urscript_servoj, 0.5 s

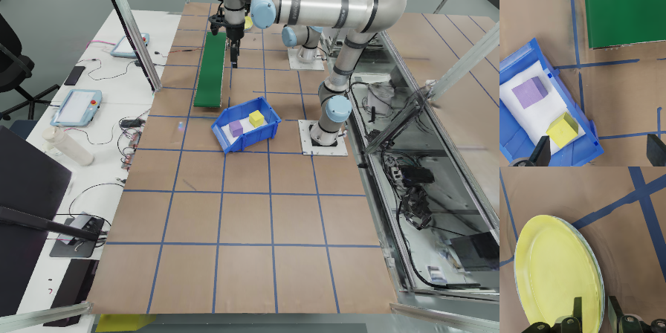R joints 20 -36 57 -79 -65 -59, 456 -906 45, 22 60 -77, -26 -72 -64, 28. L joints -92 -91 -88 -90 90 4, 495 219 355, -1 -1 -100, -8 -100 1, 88. Camera 455 1073 917, -4 -48 -88, -100 0 4
servoj([0.3551, -0.6334, 0.9984, -1.3719, -1.1286, -1.0255]) # right
rq_move(174) # right
servoj([-1.6054, -1.5915, -1.5422, -1.5783, 1.5643, 0.0670]) # left
rq_move(0) # left

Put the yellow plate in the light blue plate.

servoj([0.3544, -0.6334, 0.9978, -1.3728, -1.1291, -1.0261]) # right
rq_move(255) # right
